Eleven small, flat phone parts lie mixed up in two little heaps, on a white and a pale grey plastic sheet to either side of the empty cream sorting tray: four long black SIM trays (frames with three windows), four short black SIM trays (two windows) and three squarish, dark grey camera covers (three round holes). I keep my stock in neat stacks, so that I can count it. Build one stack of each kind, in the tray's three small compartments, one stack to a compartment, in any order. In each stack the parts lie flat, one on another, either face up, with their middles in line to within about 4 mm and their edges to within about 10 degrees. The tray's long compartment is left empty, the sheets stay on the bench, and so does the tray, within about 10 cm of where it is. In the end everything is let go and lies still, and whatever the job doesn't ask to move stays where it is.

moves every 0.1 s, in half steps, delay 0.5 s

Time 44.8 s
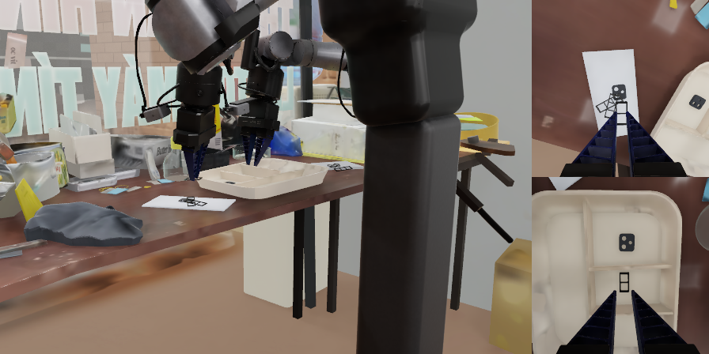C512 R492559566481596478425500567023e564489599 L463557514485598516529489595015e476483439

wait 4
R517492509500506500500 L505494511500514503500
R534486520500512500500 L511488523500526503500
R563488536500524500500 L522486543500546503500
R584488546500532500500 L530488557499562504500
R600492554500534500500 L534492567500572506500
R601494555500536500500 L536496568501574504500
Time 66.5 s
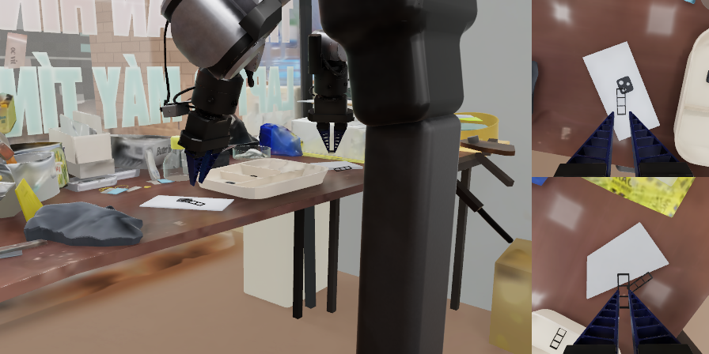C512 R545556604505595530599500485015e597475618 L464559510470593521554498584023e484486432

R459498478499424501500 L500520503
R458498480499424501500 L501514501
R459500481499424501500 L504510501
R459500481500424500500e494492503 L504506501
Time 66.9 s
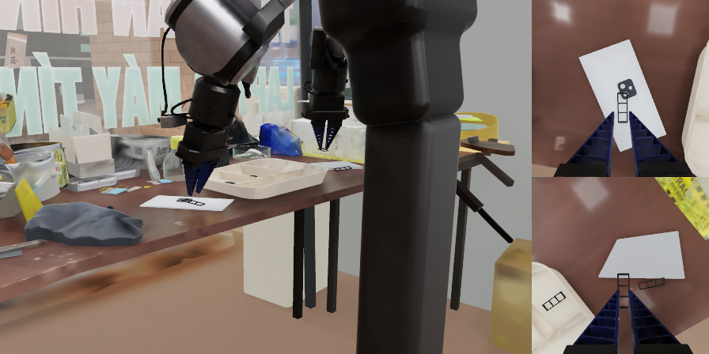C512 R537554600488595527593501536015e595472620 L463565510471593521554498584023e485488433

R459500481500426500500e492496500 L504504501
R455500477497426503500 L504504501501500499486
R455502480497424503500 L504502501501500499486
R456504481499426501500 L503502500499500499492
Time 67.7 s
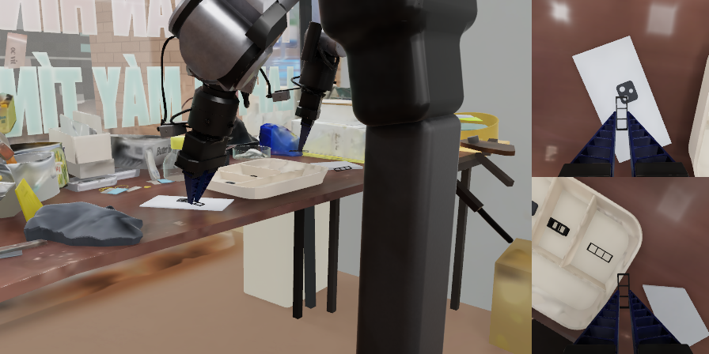C512 R520555590470595498504504600015e590466622 L463568511471593522554497584015e486489433

R466510488499448501500e462522484 L507462504500506500500
R479510490497468500500 L514454512499512499500
R486510494500480500500 L522452517499518499500
R494506497500490500500 L520460517499518499500
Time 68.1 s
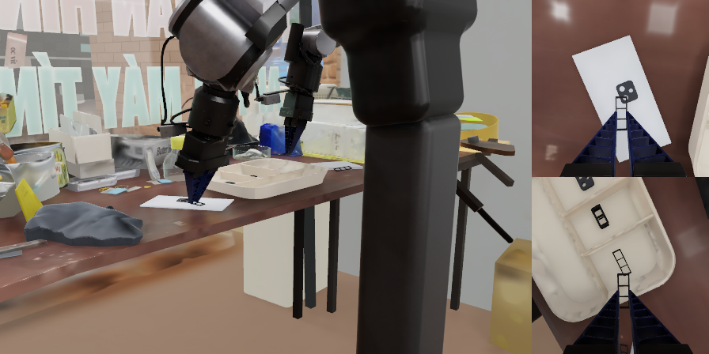C512 R512556585478596480444505583015e581465621 L464568510472594521554498584015e485488433

R499504499 L517472512499514499500
L506484509499508501500e499504504
L501492504e504506501
R500500494 L499496504
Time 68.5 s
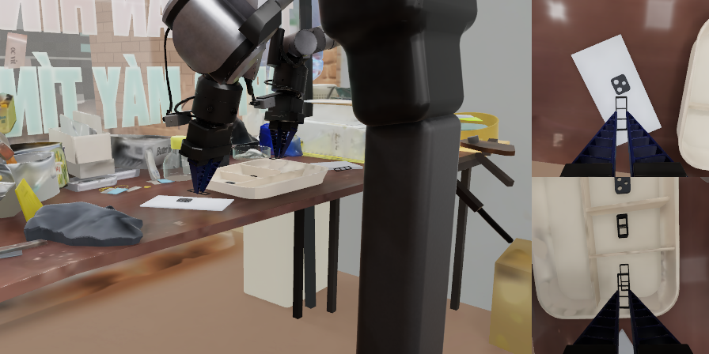C512 R508558583483595475427505569015e576467619 L468561512475594521560498580015e483487434

R500500494 L499496501
hold
hold
hold
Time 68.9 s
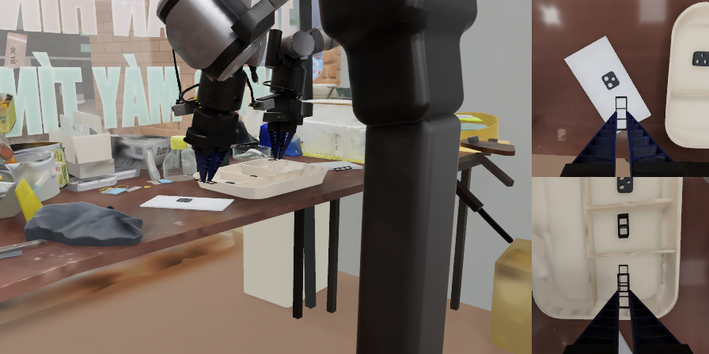C512 R508558584483595475427505568015e575467618 L470557513477595522565499576015e481486435

hold
R499506499
R497514497
R497524497
R500528497503502500500
R500528497
R500528494
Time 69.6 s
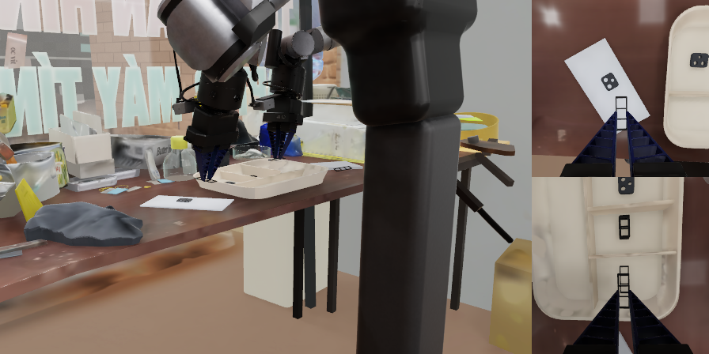C512 R507558583483595474426505568015e575468618 L470557513476595522565499576015e481486435

R500524500
R501518501
R500512503
R500510500
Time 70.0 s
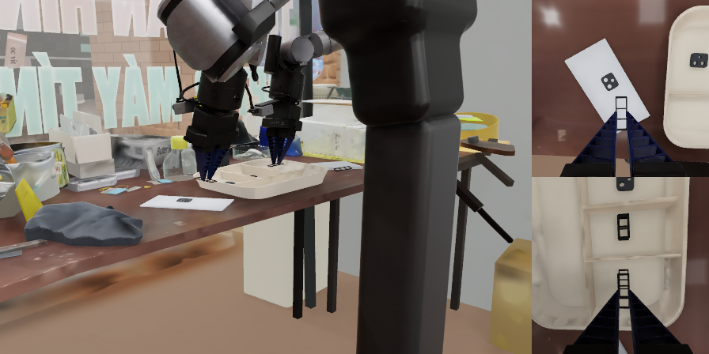C512 R507564582483595476427504568015e574470617 L470557513476595522565499576015e481486435

R501508501
R501506501
R501502501500500500514
R501502501500500500508
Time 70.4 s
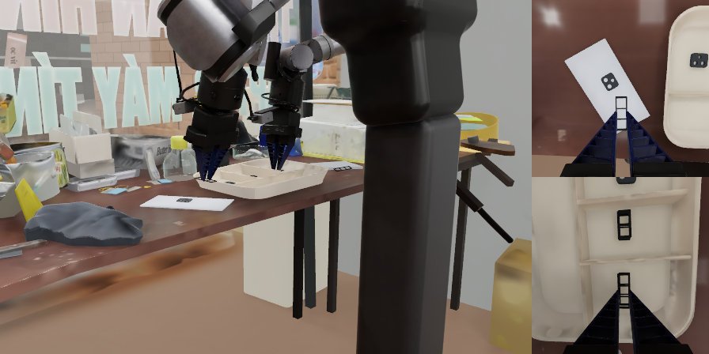C512 R506567582483595476427504568015e573472616 L470557513476595522565499576015e481486435

R501500501
hold
R501496501
R501492501
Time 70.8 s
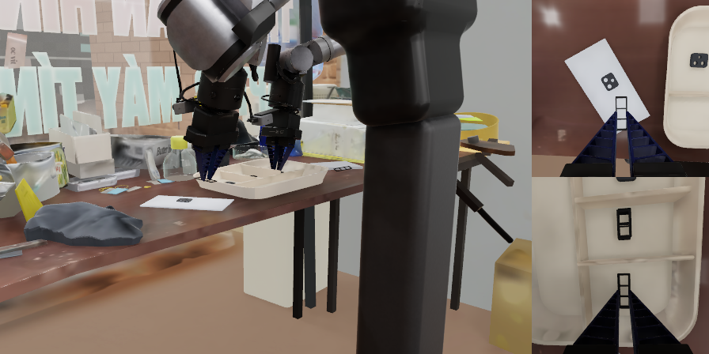C512 R506568582483595476427504568018e573472615 L470557513476595522565499576015e481486435

R501480504
R501470507
R503460511
R505458514
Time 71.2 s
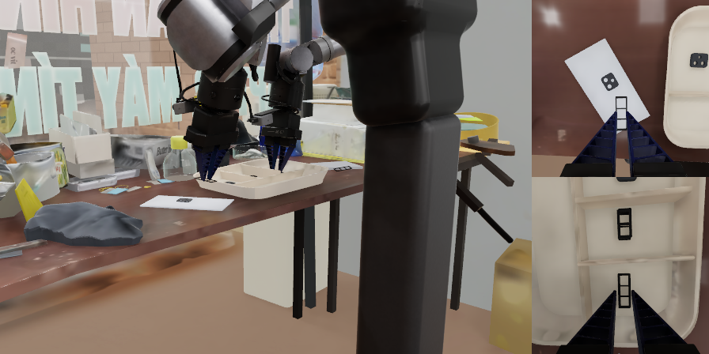C512 R507567581483595475427504568023e573472616 L470557513476595522565499576015e481486435

R504466513
R504476510e515494507
R503488506e511502503
R500496503
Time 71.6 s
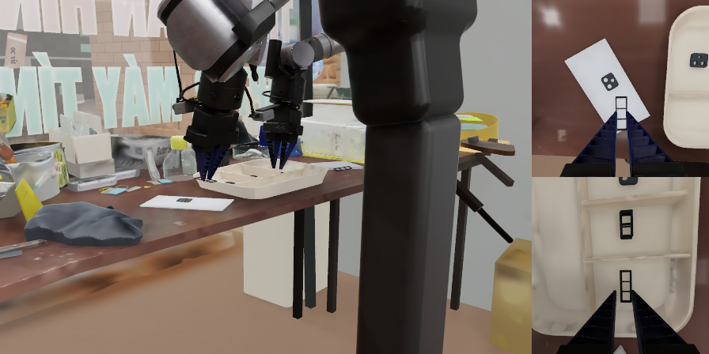C512 R508563582483595475427505568023e575470617 L470557513476595522565499576015e481486435

hold
hold
R511490506500514503500 L510494519500512500500
R523482509499528504500 L518488536500524500500
